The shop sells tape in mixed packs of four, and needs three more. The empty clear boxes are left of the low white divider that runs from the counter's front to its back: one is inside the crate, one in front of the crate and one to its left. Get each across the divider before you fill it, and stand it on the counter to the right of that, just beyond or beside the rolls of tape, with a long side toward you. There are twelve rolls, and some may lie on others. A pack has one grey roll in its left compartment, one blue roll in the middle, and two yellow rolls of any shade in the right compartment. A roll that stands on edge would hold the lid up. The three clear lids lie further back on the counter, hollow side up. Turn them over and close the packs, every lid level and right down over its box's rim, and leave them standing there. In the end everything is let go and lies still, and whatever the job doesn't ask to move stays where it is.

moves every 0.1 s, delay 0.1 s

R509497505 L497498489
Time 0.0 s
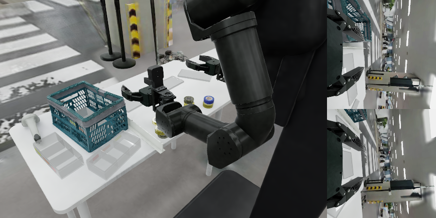C535 R531622538432500574573509567099e638587440 L462622476441505580580499559098e545589352

R519494510 L494495478
R539489521499494493494e554480529 L487493455497499498500e485481454
R553486528497489486494e576464543 L484491439494499496500e481470439
R554485529497482477487 L484493431489500493491
R548490523496478473489 L484496429486499489491
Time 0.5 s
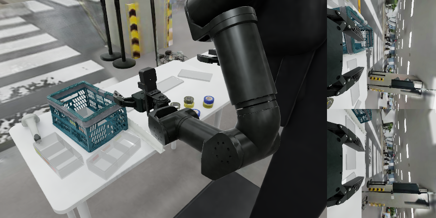C535 R550619548424518562563501577093e656575454 L456620453441516579580497560098e540580335

R542491521496476471484 L482497427480498486482
R536494519496476471488 L481500427476498483486
R529495517496477472485 L482499436475498483481
R527498516496478472489 L481499442475498484487
R525499515496478472485 L482499451476498485483
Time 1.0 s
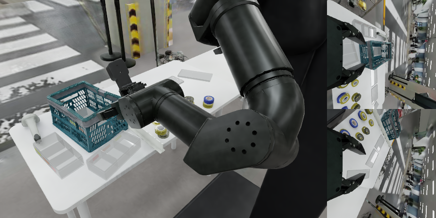C535 R567618555425562523521489597072e673547483 L450625419453565560576494565073e530562317

R524501516496479473489 L479498456477497486488
R522502515495479473485 L480497467482498489486
R522503514495479473489 L478497472485498492491e444491506
R516501512497484480490 L485501477487498491489e448477502
R512502508498489486494 L487505476487498491492
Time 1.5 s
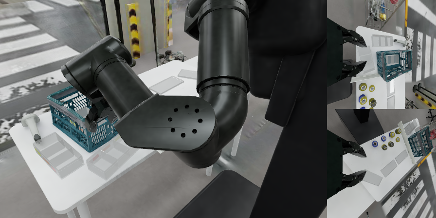C535 R577619561457590494480497598054e664528508 L444626402470590533573499568055e507560319

R507502504499495493500 L491503486492499495495
R502502502 L496502495498500498500e490491500
R502502500
hold
hold
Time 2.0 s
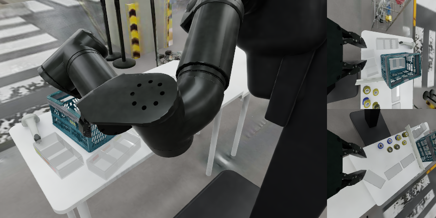C535 R579619562463593492476499597051e660525513 L442627399475593527572499569050e497554320

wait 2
R496503491499498500500 L494505503
R491505483499496500500 L489511506500499501500
R481510463500492500494 L478525513500498501491
R473514449500489501494 L469536519501498500491e469493515
R469516438498486501491 L464543522501497500486e462491521
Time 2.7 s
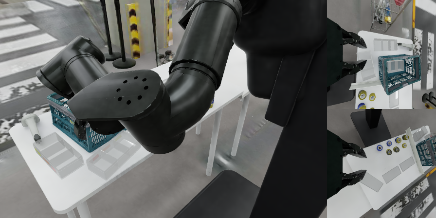C535 R573623550464592489467499594047e657524515 L433635404472592528570500571044e490555324

R469517437498486500493 L463546520500497500490
R469517436499486500491 L465545520500498499487
R471517436499486500494 L464541520500498500491
R472517436499485500492 L473529516500498501492
R471518436499485500494 L483518515
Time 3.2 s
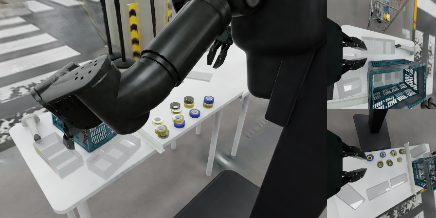C535 R556631520466592480446499584036e644519523 L415656412470592526567501574028e477556336

R472518437498486500491 L492508509
R473517439499486500494 L498502504
R481512455499490500494 L501500502
R488507468499493500500
R494504486500497500500
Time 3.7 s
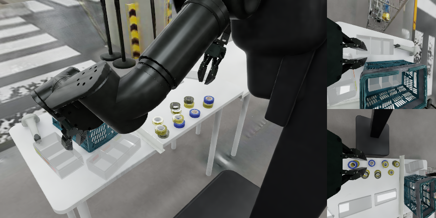C535 R544638496470591473432499573027e623517532 L413658414469591527567501574026e476560340

R498501494
hold
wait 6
L501511500
L502521501
L503527500
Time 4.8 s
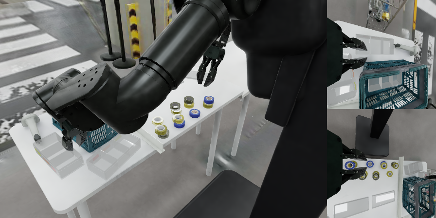C535 R544638495470591472431499572026e621518532 L413662415470591527567501574026e477562341

L500526500
L499514500500499500474
L500503500500499500474
L498498500500500500482
L498498500
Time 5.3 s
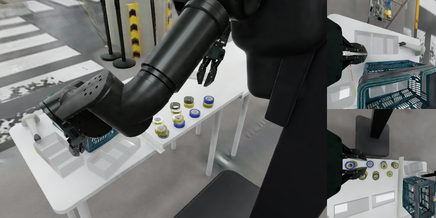C535 R544638495470591472431499572026e621518532 L414668415470592527567500575002e478565343

L498498500
L498499499
L498499499
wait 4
L499489500
L500479500
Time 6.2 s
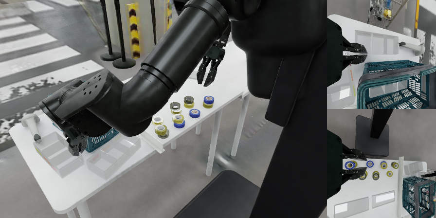C535 R544638495470591472431499572026e621518532 L414667414471592526567500575002e477563342

L498456501
L500440501
L496429501
L497428500
L500429501
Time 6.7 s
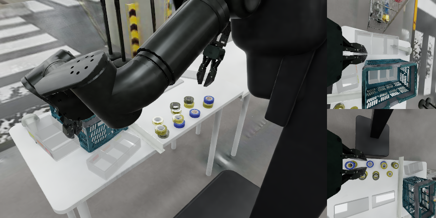C535 R544638495470591472431499572026e621518532 L414638415471592526566499575002e474552336

L501428502501502502499
L519439512501510502499
L535449521500517501499
L553470530500524500499
L557483533500526501499
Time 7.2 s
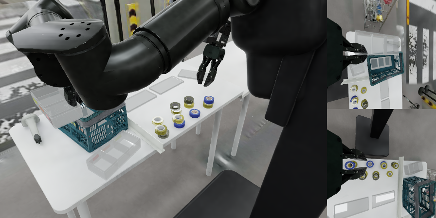C535 R544638495470591472431499572026e621518532 L427611422476591533581500559002e471537334

L564495535500528500499
L563501534500528501499
L564510532499527500499
L565517529498527500499e477408542
L569529526496529500499e475439559
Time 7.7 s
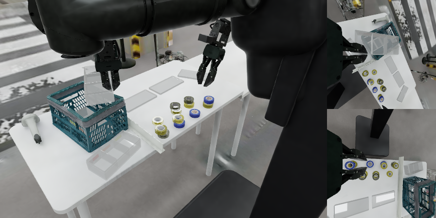C535 R544638495470591472431499572026e621518532 L455610441491590542599502516002e463517344

L574534525497528497499
L565536526498526498499
L562538526499525499499
L560540525499524499499
L558542525498523499499
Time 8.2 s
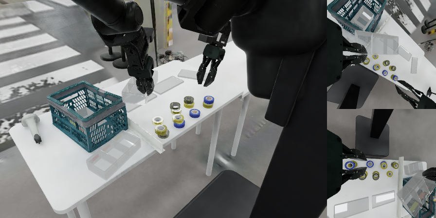C535 R544638495470591472431499572026e621518532 L487627456511591540595502470002e455505377

L557542526499523499499
L557541527499523499499
L555539526499522499499
L553537527500521499499
L539528519500515499499
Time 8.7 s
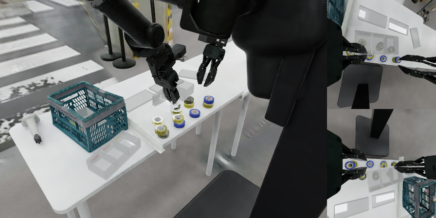C535 R544638495470591472431499572026e621518532 L514647469526592531575501434002e458516410

L526519513500510499499
L511509506500504500499
L504503503
hold
hold
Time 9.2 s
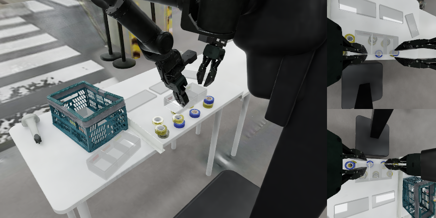C535 R544638495470591472431499572026e620519532 L521652472529591528569501428002e463522420

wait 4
R501507501
R502514502
R504524503
R505530503
R505528501
R504523501
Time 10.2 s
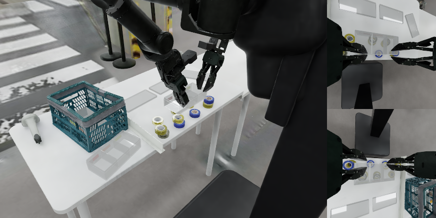C535 R544648495470591472431499572026e617522533 L521652472529591528569501428002e463522420

R501512501500500499474
R501503501500500499474
R499499501500500500482
hold
hold
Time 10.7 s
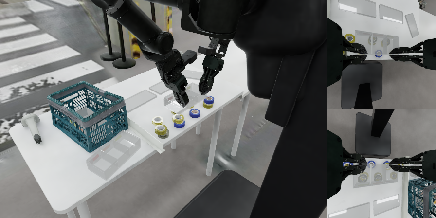C535 R545651495471591472431500572002e615524533 L521652472529591528569500428002e463521420

hold
L500499500500500500517
L500498500500500500517
L499487500500500500514
L499476499500500500506
L490470490
L481471479500499500500
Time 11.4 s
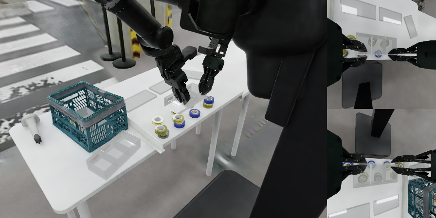C535 R545651495471591472431500572002e617524533 L520644471529591529569501428017e460517414

R507500509 L463488460499496500500e480486448
R514501517 L453502448499496500500e479496435
R528504536 L449513439498494500500
R538504549500502500498 L451514441499494500500
R545505559501503499498 L451516441499494500505
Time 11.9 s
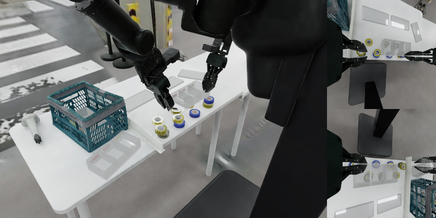C535 R554652507470591471430500572002e625523531 L497644449527591531574502432017e454513387

R546505559500503500498 L451516441499494499505
R546505560 L449516442498494500505
R548506561 L447515442499494500500
R547506561501503499498 L447515443499494500500e514508445
R547506560501503499498 L447516442499493500500
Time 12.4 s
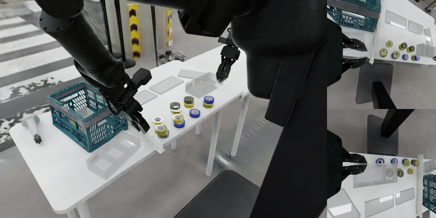C535 R577654536469591472432500573002e638525527 L472651420525591532579500438023e456515359

R548507558 L449515446500493501500
R547507557 L449515445499494501500
R536506542 L461512457499496500500
R527507527 L472508470499497501500
R512504511 L488504486
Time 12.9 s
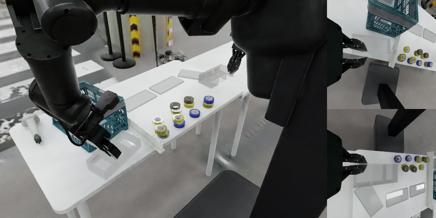C535 R596655559469591472433500574002e634531528 L451657399522591534583501445023e461520345

R505503504 L498502494e503504495
L502500499e502503496
hold
hold
L502500499
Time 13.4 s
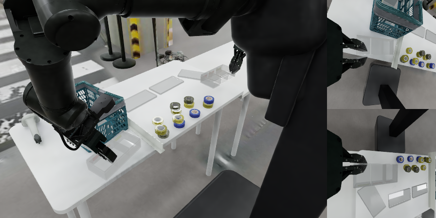C535 R597656560470591473433500574002e633534528 L450658397521592534584501445023e462521343

hold
hold
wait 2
R500507500
R500515500
R502522499
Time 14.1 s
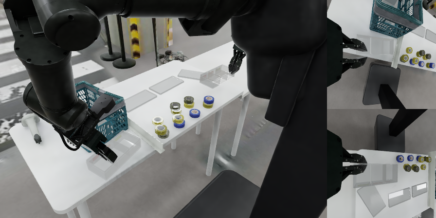C535 R596658561469591473433499574002e631537527 L451658397522592534584500445023e462521343

R503525498
R504525498
R504523498
R505513498500501499520
R504504498500501499520
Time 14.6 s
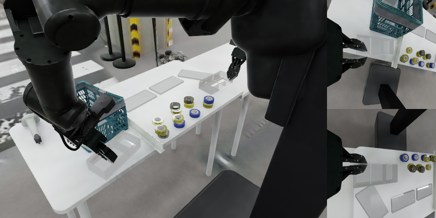C535 R596668560469591473434499575004e625548526 L451658397522592534584500445023e462521343

R502499500500500499517
R501500500500499499508
R502501499
R502501498
R503500499
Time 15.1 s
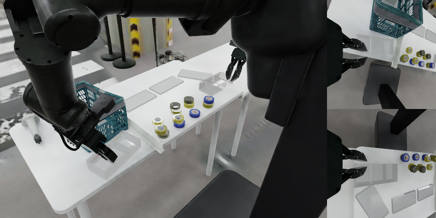C535 R597668560469591473433500575021e626547526 L451658397522592534584500445023e462521343

hold
hold
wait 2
R500493500 L500511500
R500486499 L501522499
R495475497501503500506 L500528498
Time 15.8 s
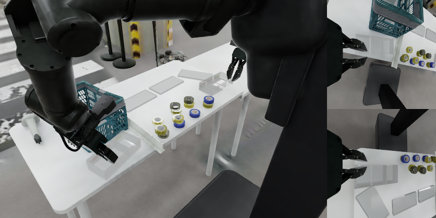C535 R598666560471592473433501574022e629542526 L451661397522591534583501445023e462524344

R490468493502504498506 L500528498
R481464486504506497516 L502517497499501499477
R474466482505508497514 L503507495499501499477
R471470476505510497524 L500501498499500500484
R471474475506510495518
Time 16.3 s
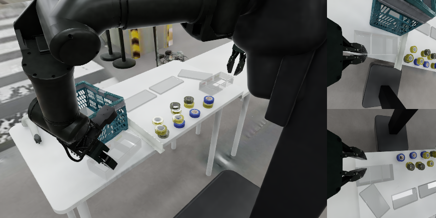C535 R595653553478596483444501583041e643523525 L451668397522591534583500445002e460529348

R475481477505507496519
R479486482503505498512
R490494491502503499507
R495497496
hold
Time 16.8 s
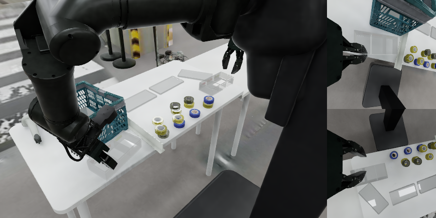C535 R588647546482598490452500588059e650521521 L451668397522591534583500445002e460529347

hold
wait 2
L499490499
L499480499
L498474503
L499479511503499501499
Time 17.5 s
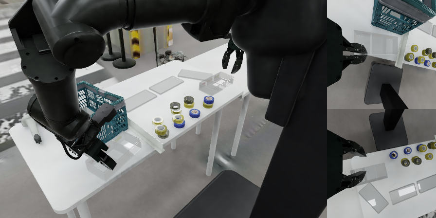C535 R587647546481598491452499588059e651521520 L451663394523592531583498444002e462524344

L499476513504499501499
L499455508
L498438500
L502434503
L508436508
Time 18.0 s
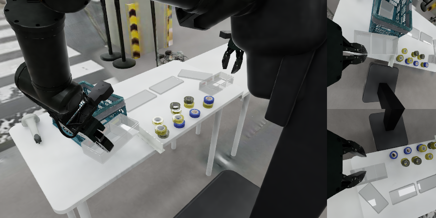C535 R587647546481598491452499588059e651521520 L451640397522592534584500445002e462504349

L515444526500502500499
L521453539500503500499
L530468554502505499499e507477513
L533480562502505500499e500491513
L537490567502505499499
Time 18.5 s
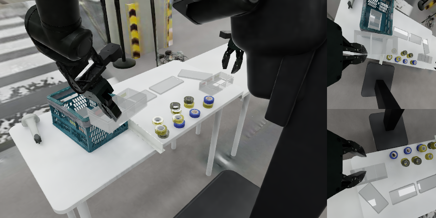C535 R587647546481598491452499588059e651521520 L461621416522592532582500443002e465485361

L538495568502506499499
L538502565501506499499
L539506565501506499499
L540511564501506499499
L538515563501506499499e490522558
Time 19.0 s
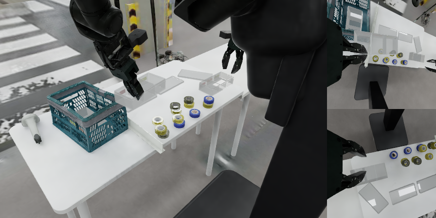C535 R587647546481598491452499588059e651521520 L478622448524592531578500438002e461489380

L537519561501506499499e494527559
L537522562501505499499
L537525560501505499499
L536528559501505499499
L534530558501504499499
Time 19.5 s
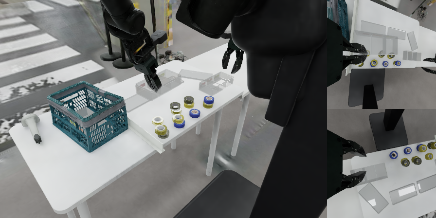C535 R587647546481598491452499588059e651521520 L494634476527592529573500431002e462502410

L534530558501504499499
L534530558501504499499e520547542
L534530558501503499499e522551537
L535529558501502498499
L535528556501503498499
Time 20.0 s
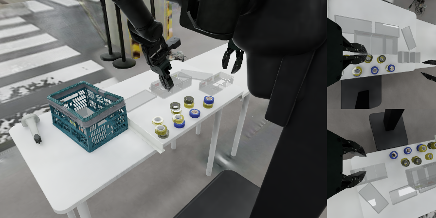C535 R587647546481598491452499588059e651521520 L509649504529592527568500427002e472522431

L525520542e526540520
L516514528501501499499e513537505
L510505515
L508500507
L504498503
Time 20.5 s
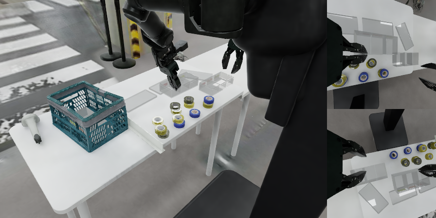C535 R587647546481598491452499588059e651521520 L515656516530592526566500425002e481536439

L503499503
L503499503
L503499502
L503499502
L502499501
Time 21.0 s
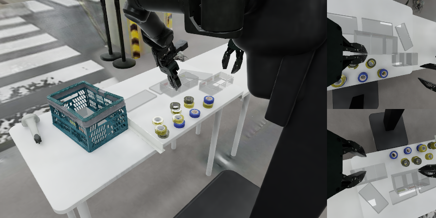C535 R587647546481598491452499588059e651521520 L516656516530592527566500425002e481536439

hold
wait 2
L500507500
L500514500
L500522499
L500526498
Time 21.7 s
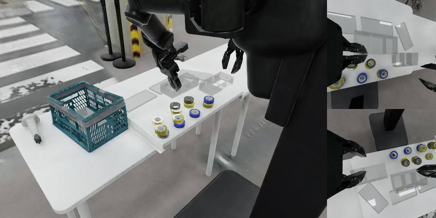C535 R587647546481598491452499588059e651521520 L516660517530591527566501425002e482540438

L502524499
L501522498
L501511500500499500521
L501503499500499500521
L500499500500500500517e498505496
